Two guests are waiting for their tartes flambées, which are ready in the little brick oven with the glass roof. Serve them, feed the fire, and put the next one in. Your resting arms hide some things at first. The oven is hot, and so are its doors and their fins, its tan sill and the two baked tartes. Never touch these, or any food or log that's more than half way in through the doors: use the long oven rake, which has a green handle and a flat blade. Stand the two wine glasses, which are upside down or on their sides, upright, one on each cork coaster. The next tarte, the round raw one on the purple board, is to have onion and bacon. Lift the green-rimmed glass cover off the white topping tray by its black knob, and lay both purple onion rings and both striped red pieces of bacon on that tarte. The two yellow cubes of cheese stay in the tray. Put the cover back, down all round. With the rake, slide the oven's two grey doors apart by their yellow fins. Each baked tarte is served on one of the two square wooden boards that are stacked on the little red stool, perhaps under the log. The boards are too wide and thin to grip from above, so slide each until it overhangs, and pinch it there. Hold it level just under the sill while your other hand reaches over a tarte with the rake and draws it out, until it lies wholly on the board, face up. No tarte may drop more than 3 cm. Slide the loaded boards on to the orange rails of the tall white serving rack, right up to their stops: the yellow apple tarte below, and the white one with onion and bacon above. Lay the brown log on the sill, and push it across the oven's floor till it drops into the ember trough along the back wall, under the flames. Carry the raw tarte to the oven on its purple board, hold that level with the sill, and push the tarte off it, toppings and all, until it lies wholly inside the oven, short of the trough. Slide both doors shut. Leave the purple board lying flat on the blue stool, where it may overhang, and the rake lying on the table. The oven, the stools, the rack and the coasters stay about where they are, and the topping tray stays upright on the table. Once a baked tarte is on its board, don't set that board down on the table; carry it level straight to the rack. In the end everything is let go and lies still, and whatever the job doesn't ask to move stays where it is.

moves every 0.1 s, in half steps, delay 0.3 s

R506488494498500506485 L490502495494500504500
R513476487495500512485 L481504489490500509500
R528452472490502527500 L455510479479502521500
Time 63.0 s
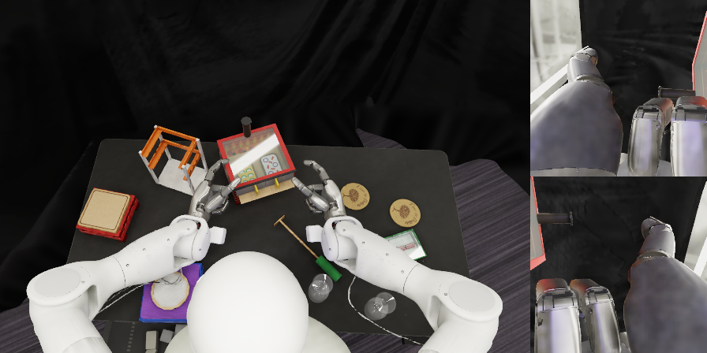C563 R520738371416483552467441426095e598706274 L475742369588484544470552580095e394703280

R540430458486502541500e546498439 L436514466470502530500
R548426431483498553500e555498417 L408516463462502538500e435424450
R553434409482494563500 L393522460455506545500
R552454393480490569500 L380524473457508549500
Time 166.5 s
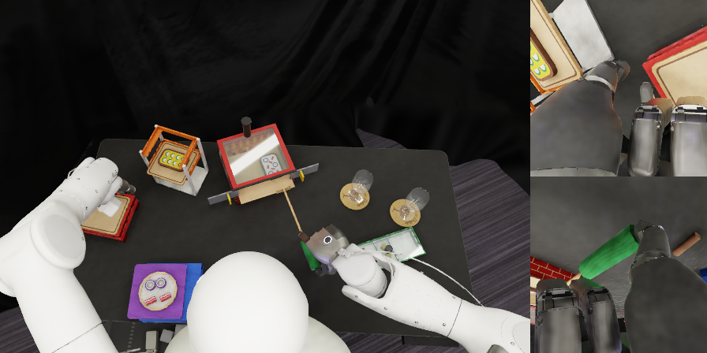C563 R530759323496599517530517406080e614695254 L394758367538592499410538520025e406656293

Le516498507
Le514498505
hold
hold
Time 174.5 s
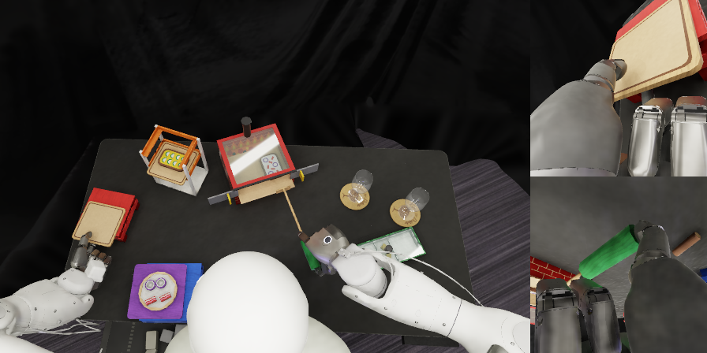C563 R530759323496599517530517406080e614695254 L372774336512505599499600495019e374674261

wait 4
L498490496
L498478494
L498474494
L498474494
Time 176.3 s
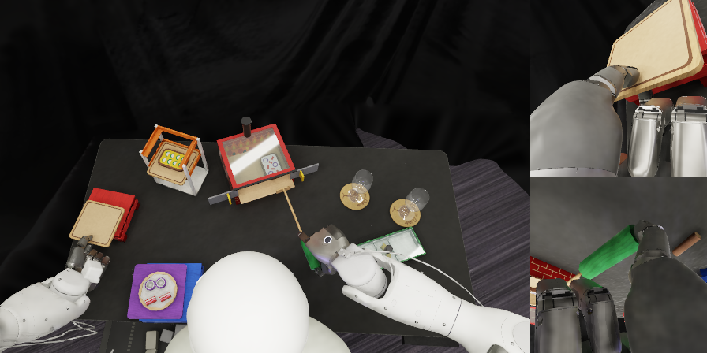C563 R530759323496599517530517406080e614695254 L374768335514506599499600494004e371671251

L619448515502532498499
L623458515500538500499
L625464515500542500499e508478542
L629476512500544500499e518474563
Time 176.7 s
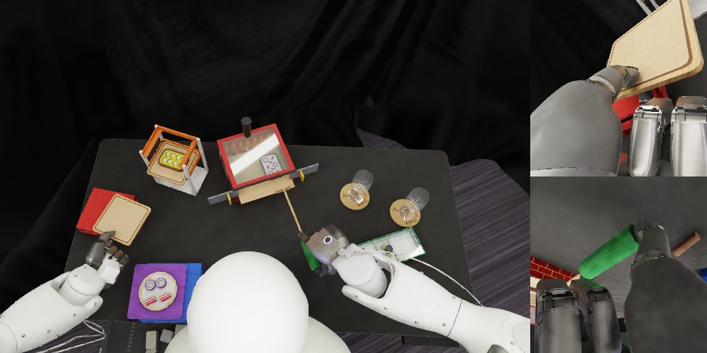C563 R530759323496599517530517406080e614695254 L395759335532506595499600494004e369671244

L631488508500546500499
L634500502500546500499
L634508496500544500499
L634520488500540500499
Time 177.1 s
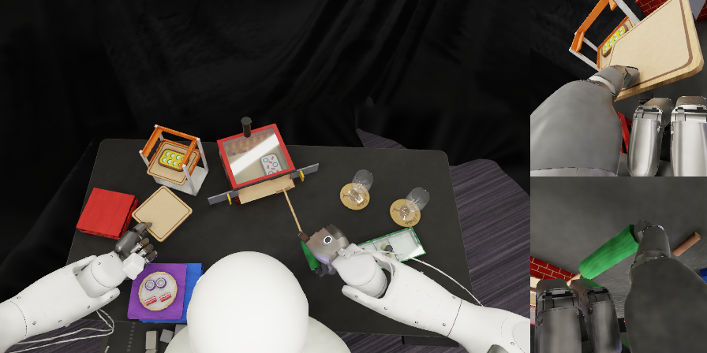C563 R530759323496599517530517406080e614695254 L421752338560506580497600495004e372667254

L633528482500538500499
L627538478498534500499e555530577
L625544479500528500499e558542571
L623556487500520498499
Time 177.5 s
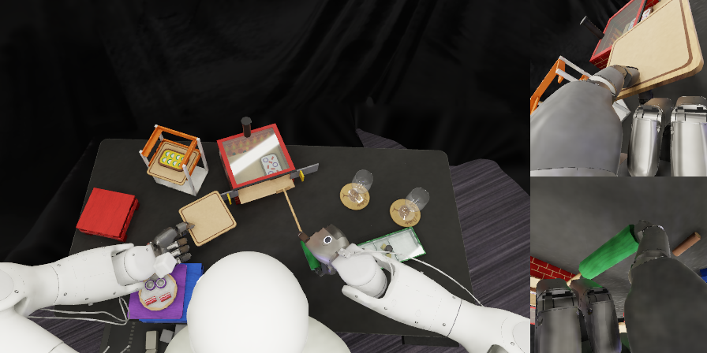C563 R530759323496599517530517406080e614695254 L450755337582505557496600497004e383665274

L622562497498516498499
L612556525498506500499
L604548556500498500499
L586534561500494500499
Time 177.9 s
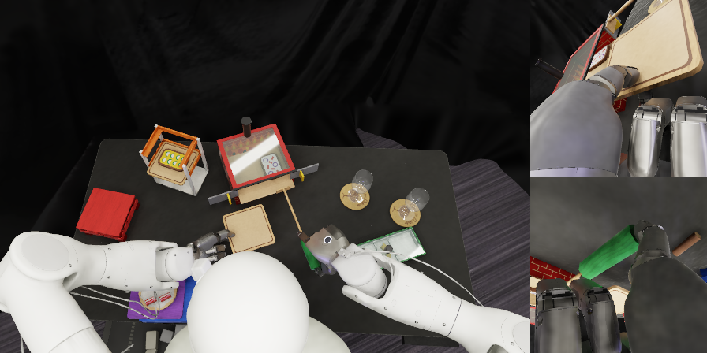C563 R530759323496599517530517406080e614695254 L476765335591505541496600497004e397674290

L572526558500494500499
L552520539
L539520522
L519512511
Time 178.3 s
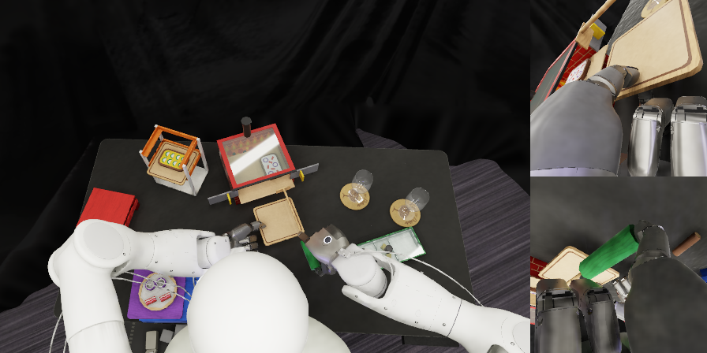C563 R530759323496599517530517406080e614695254 L496774347590505543496600497004e414685299

L506502500e498510498
Le492506496
hold
hold
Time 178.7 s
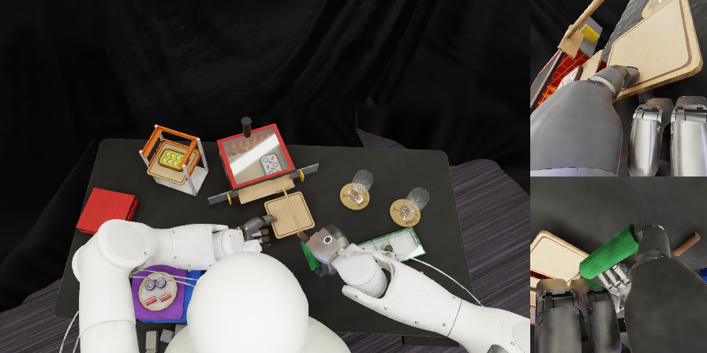C563 R530759323496599517530517406080e614695254 L503777351590505543496600497004e421689301

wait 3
R498514508 L496500508
R497530516 L493500516
R486528541 L491500523498500500499
R478522565 L489500525
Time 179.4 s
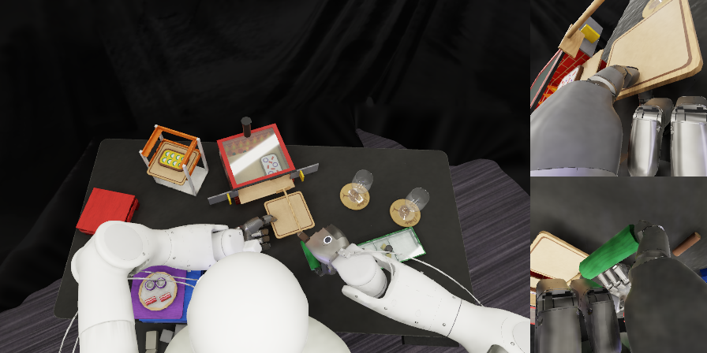C563 R530759323497599517530517406080e613695255 L502777351590505543496600497004e421690301

R471510580 L491498523498500500500
R467500586 L493498518
R467498586 L497498510
R467498586
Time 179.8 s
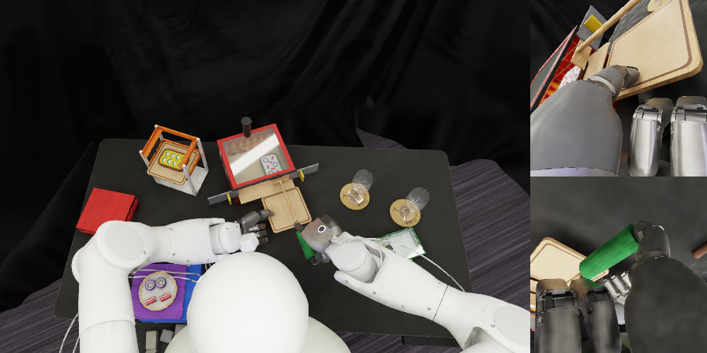C563 R527765334497599517530517406080e608699263 L500777356590506543496600496004e421690301

R469498582
R470498576
R481512545
R489522519
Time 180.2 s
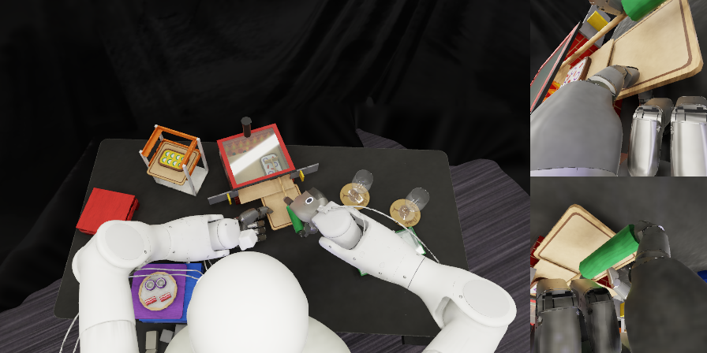C563 R520765353497599517530517406080e598702275 L500777358590506543495600495004e421690301

R502518494
R505506478
R512502469
R516502461
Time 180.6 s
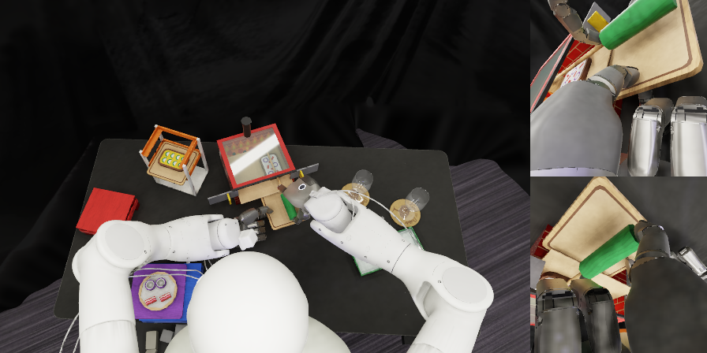C563 R517767361496599517530517406080e592703281 L500777358590506543495600495004e421690301

R519502455
R521502451
R521502451
R521500451
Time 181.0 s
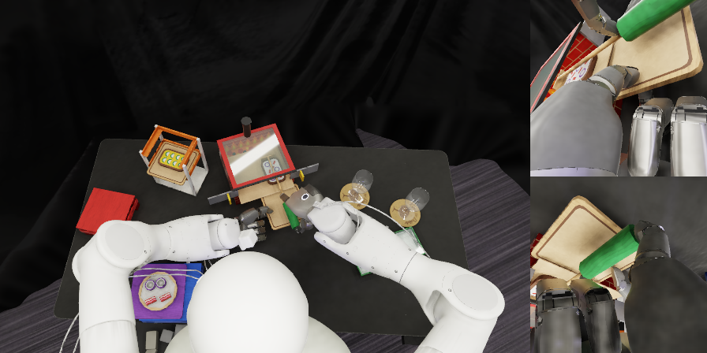C563 R519768353496599517530517406080e596703277 L500777358590506543496600495004e421690301

R519500451
R519502451
R519502451
R519500453
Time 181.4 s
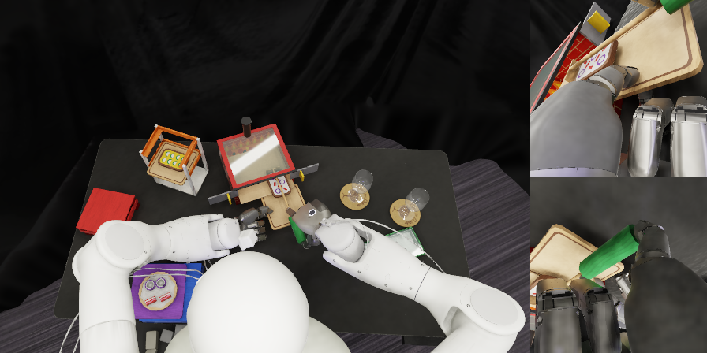C563 R523768342496599517530517406080e603702270 L500777358590506543496600495004e421690301

R518500461
R514500467
R510500471
R511502475
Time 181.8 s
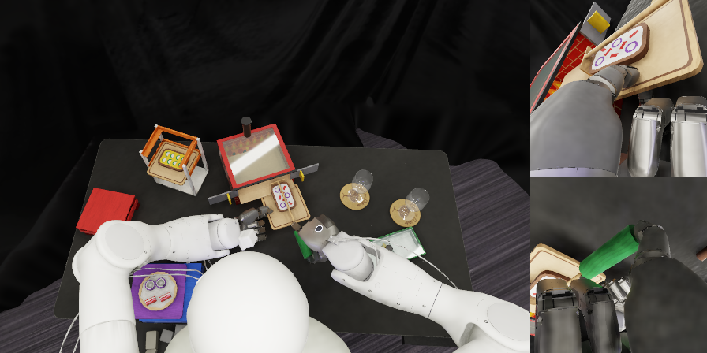C563 R527768331496599517530517406080e609700262 L500777358590506543496600495004e421690301

R506490492
R500476506
R525476509500496500490
R549484507500492500490
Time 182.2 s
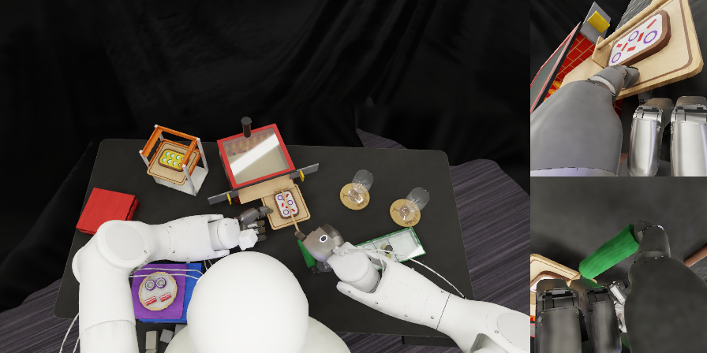C563 R529768326496599517530517406080e611698258 L500777358590506543496600495004e421690301

R575482510500490500490
R591480511500486500490
R595480510500486500490
R589482509500486500490
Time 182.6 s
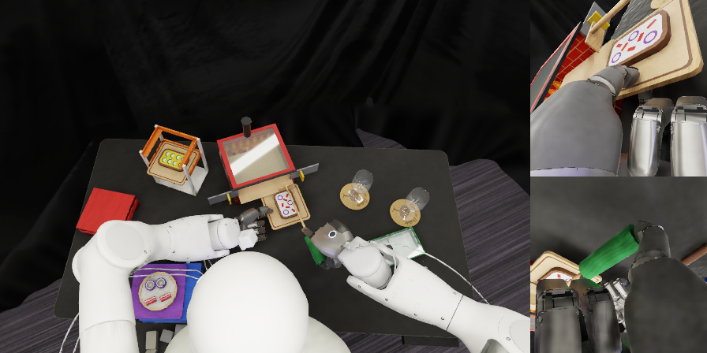C563 R536763328495599516535517408080e614695254 L500777358590506543496600495004e421690301

R565486508502490498490
R538492504500494500490
R518496501
R504498502
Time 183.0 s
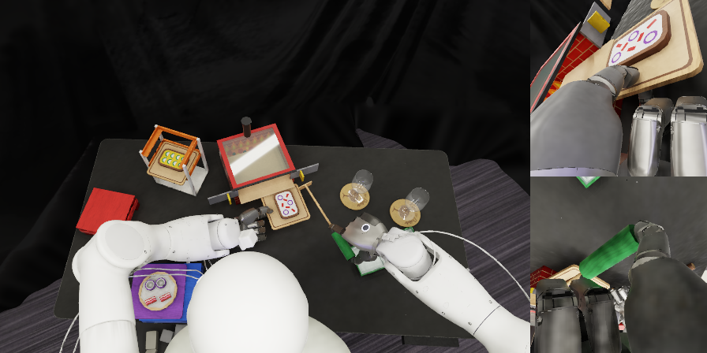C563 R555759330494599516545517412080e618689244 L500777358590506543496600495004e421690301

hold
hold
hold
L503500490
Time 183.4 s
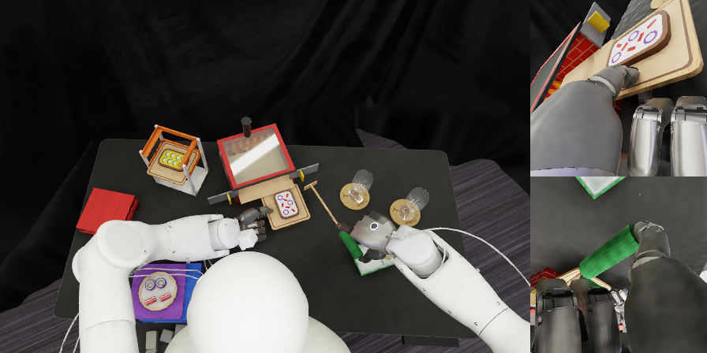C563 R557759330494599515546516413080e618688243 L500777358590506543496600495004e421690301

L507500480
L508498463498498500500
L509494449
L483478455498494498500
L460464462498490498500
L430450466498482500500
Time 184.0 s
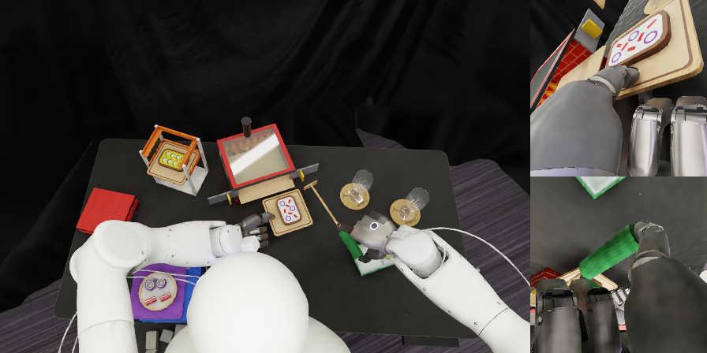C563 R557759330493599515546516413080e618688243 L502777351590506543496600495004e419688300

L412438465500478500500
L392434474502472500500
L383436479500466500500e395470424
L375442489500462500500e399480412
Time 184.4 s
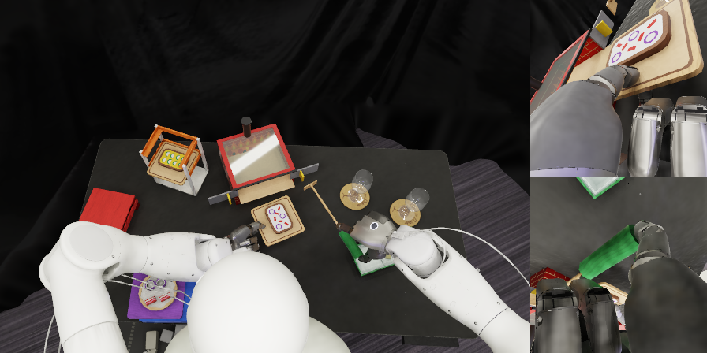C563 R557759330493599515546516413080e618688243 L491768342586506551498600492004e407682296

L372450498500462500500
L370458506500462500500
L365466514500460500500
L367472522500462500500
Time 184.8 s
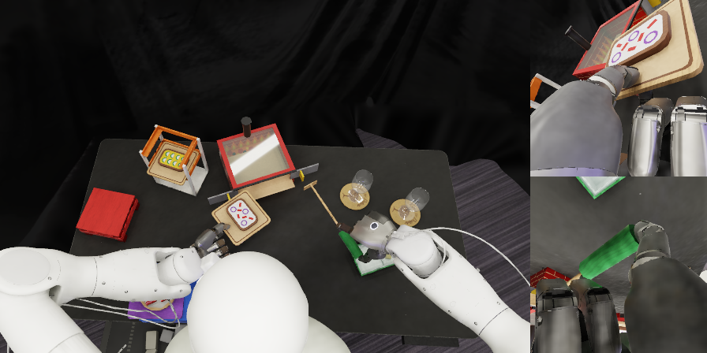C563 R557759330493599515546516413080e618688243 L464753337568506574500600492004e385675278

L369476528500464502500
L376480533500466502500
L384482539500470500500e483508451
L408486536500476500500e488508467
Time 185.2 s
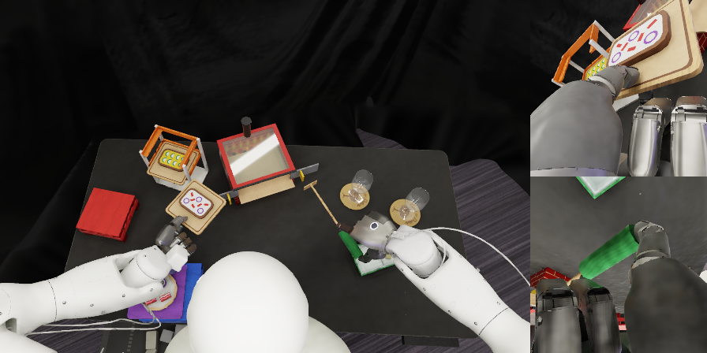C563 R557759330493599515546516413080e618688243 L439747341547506588502600492004e375672263

L427492526500482500500
L455494519500490500500
L473496512500494500500
L486498505
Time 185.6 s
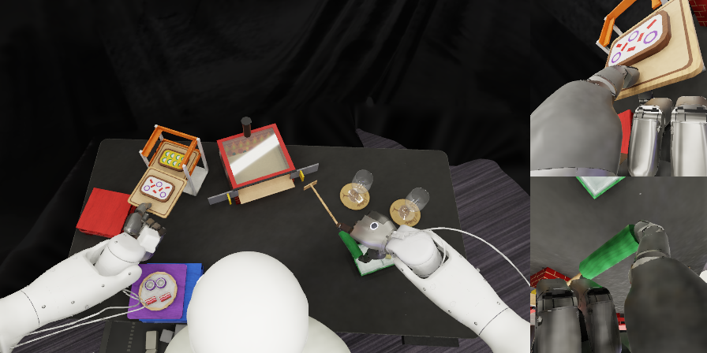C563 R557759330493599515546516413080e618688243 L417744349528506596503600493004e371673254

hold
hold
hold
L505500510
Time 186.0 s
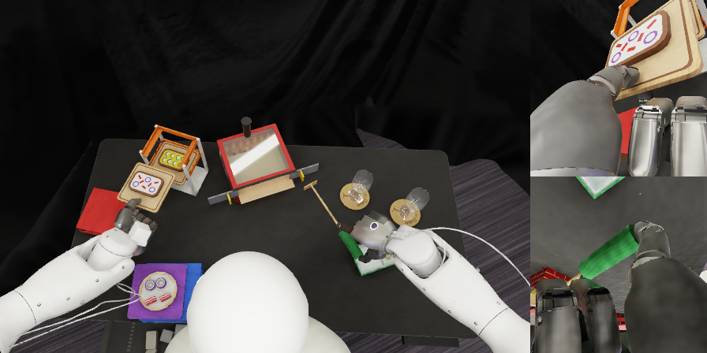C563 R557759330493599515546516413080e618688243 L412743351524506597503600493004e371673253

L509500519
L514502533
L517502543
L519500547
L519500547
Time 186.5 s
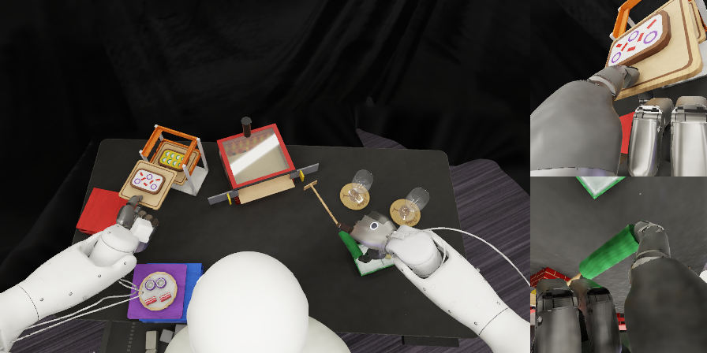C563 R557759330493599515546516413080e618688243 L413743354524506597503600493004e372673256

L521500549
L523502551
L523502553
L523502555
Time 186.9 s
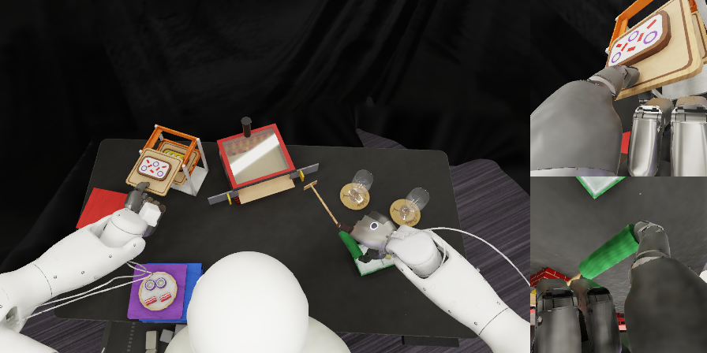C563 R557759330493599515546516413080e618688243 L417743365524506597503600493004e377672266

L521502543
L516504533
L512504525
L509504517
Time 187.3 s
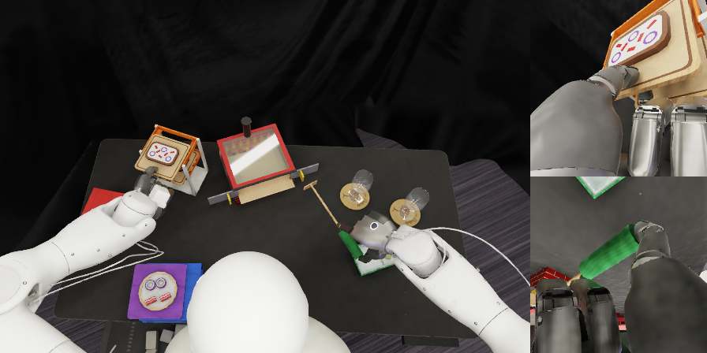C563 R557759330493599515546516413080e618688243 L421743376524506597503600493004e382673276

L504504508
hold
hold
hold
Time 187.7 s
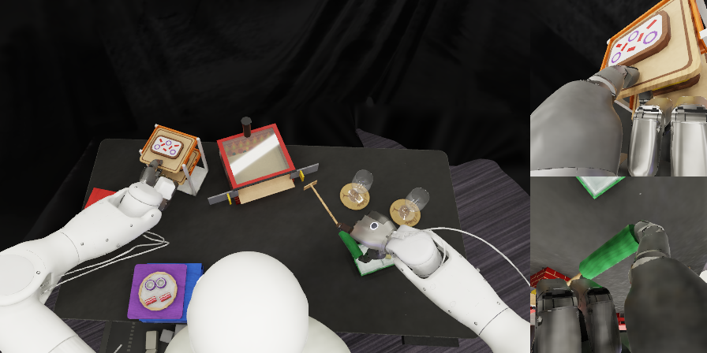C563 R557759330493599515546516413080e618688243 L423744381524506597503600493004e386673280

L500500500500500500528
L500500500500500500528
L500500500500500500516
hold
hold
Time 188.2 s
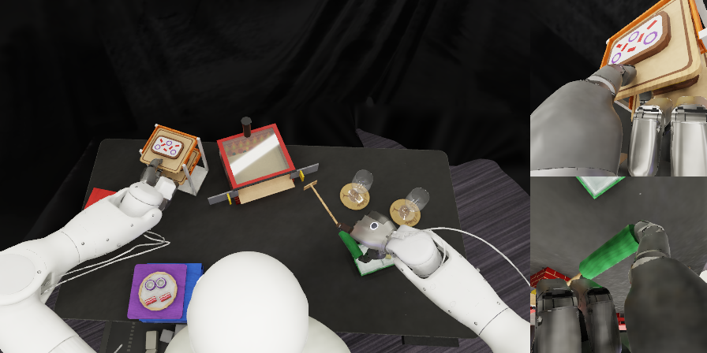C563 R557759330493599515546516413080e618688243 L423744381524506597503600493024e386673280

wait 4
L495500484
L488500469
L479500449502502504500
L478500435504504506500
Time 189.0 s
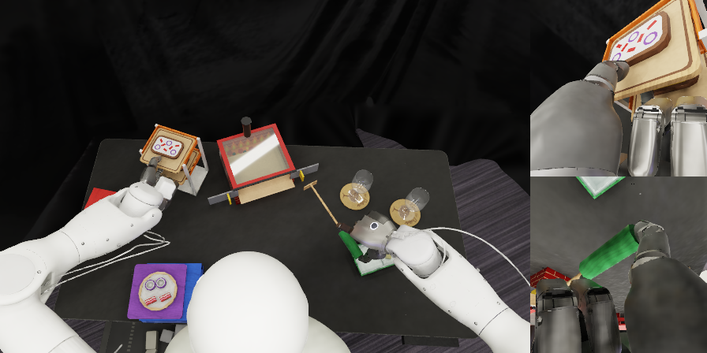C563 R557759330493599515546516413080e618688243 L423744380524506597503600493025e385673278

L493502448513520519500
L510504463522536533500
L524508465526544540500
L528510462531548544500
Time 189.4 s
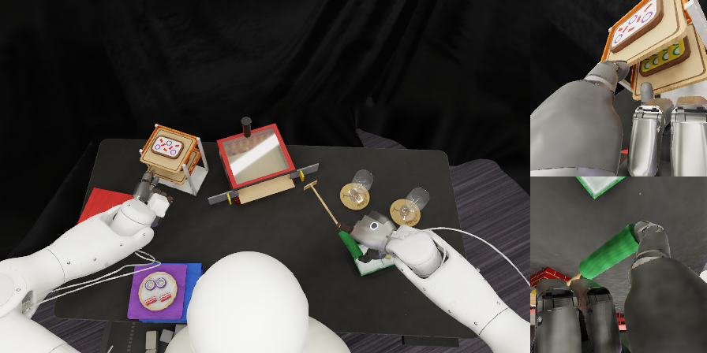C563 R557759330493599515546516413080e618688243 L420744368531503595495600499025e379673271

L532508462531548544500
L534508460531548546500
L538510458533550546500e495512490
L540512458531550546500e496514492
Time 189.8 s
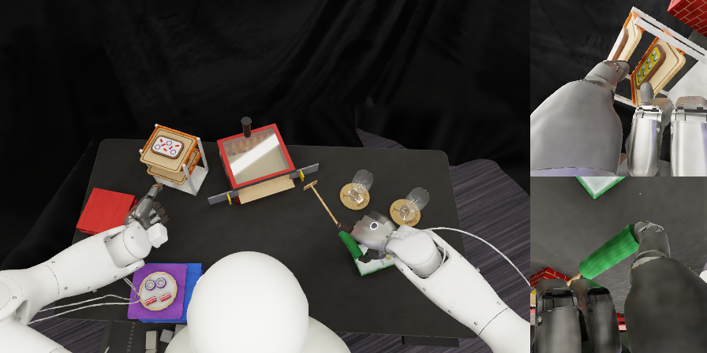C563 R557759330493599515546516413080e618688243 L424747361559499581470593523025e378673269

L537516456531548544500
L541514455533548544500
L545514455533548544500
L545514455535550544500e500508500
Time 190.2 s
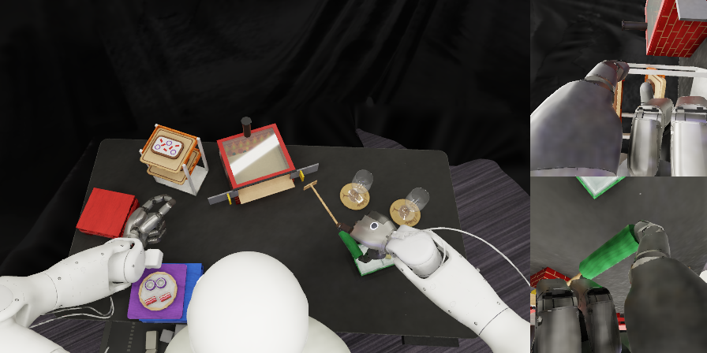C563 R557759330493599515546516413080e618688243 L432749352584508553456569558025e377674268

L546514457535550542500e498512498
L541518455535548542500
L545518455536552540500
L546516457536552538500
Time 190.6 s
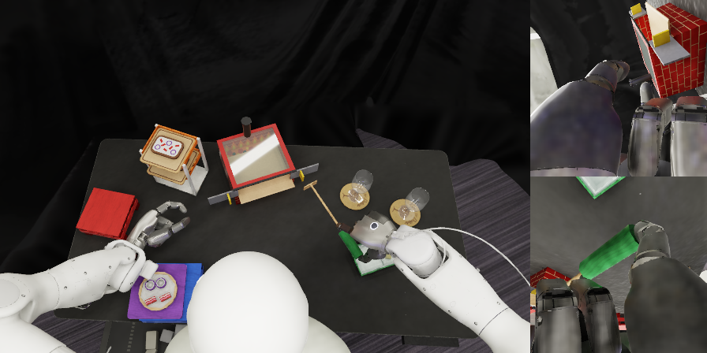C563 R557759330493599515546516413080e618688243 L441752343593529523467536587026e379674270

L546518457538554536500e511502515
L546518457540554534500e509506513
L542522457538554530500
L544520457538556528500
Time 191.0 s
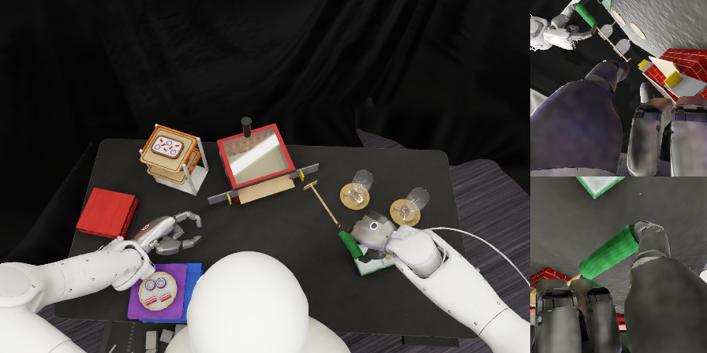C563 R557759330493599515546516413080e618688243 L452756333583556496505499600026e383673276

L544520459538558526500
L542520461537560524500e532494532
L542520459535562522500e532498530
L538522462533562520500
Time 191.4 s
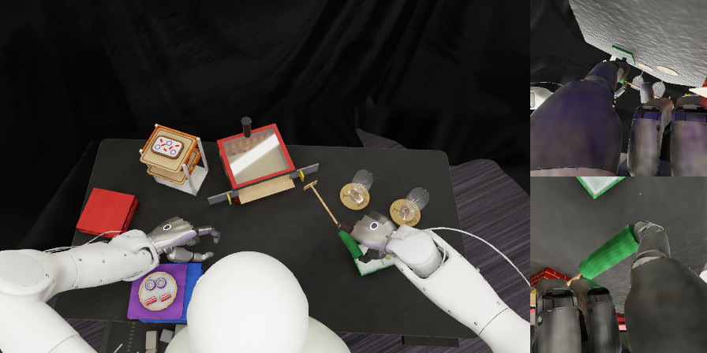C563 R557759330493599515546516413080e618688243 L461760325563576484548477585026e388672282

L538520464533564518500
L538522462531566516500
L538522464529568516500
L536522466529568516500e558496533
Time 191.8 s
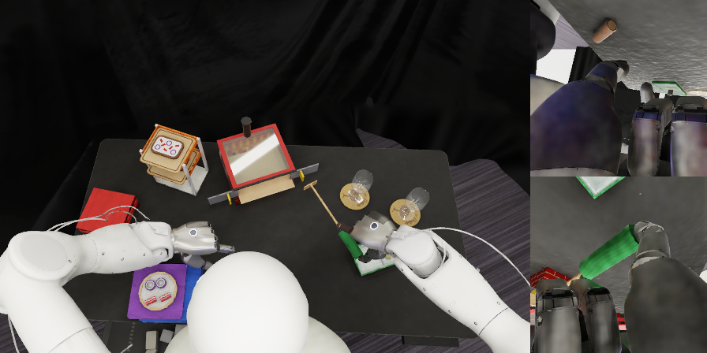C563 R557759330493599515546516413080e618688243 L469764318544588481581470551026e396670289

L534520466527568514500e560498528
L534522466525568513500
L534520468525570513500
L532520468523570515500
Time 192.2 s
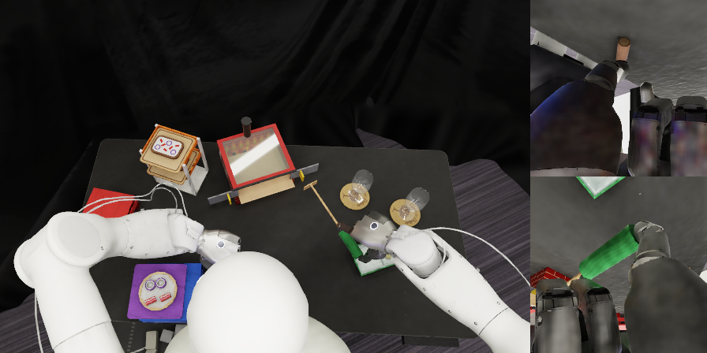C563 R557759330493599515546516413080e618688243 L478768310523596484597476497026e410668298

L530518470521568513500
L526516472521566513500e601480510
L519512481515546509500e582480503
L513508487508528506500
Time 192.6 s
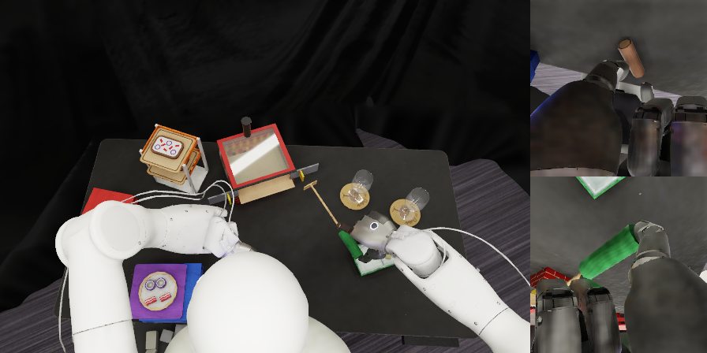C563 R557759330493599515546516413080e618688243 L486773303507600494583491446026e427667303

L504504496504512502500
hold
hold
hold
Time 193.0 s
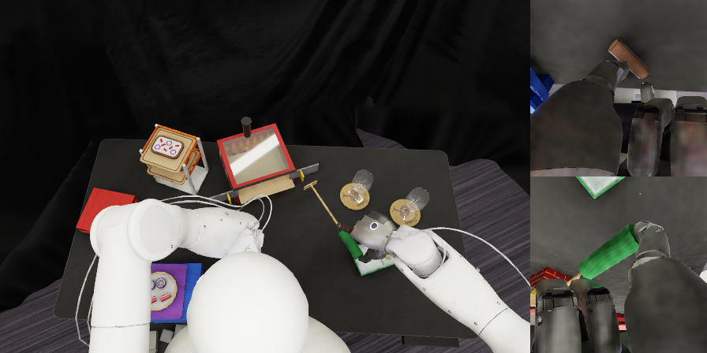C563 R557759330493599515546516413080e618688243 L490775299501600503564502423026e441664304

hold
L500500500500500500540
L500500500500500500540
L500500500500500500533
L500500500500500500518
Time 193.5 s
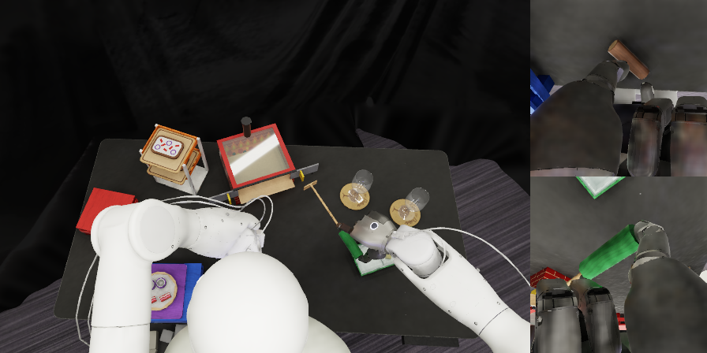C563 R557759330493599515546516413080e618688243 L490775299501600503563502423036e441664304

L500500500500500500508
hold
hold
hold
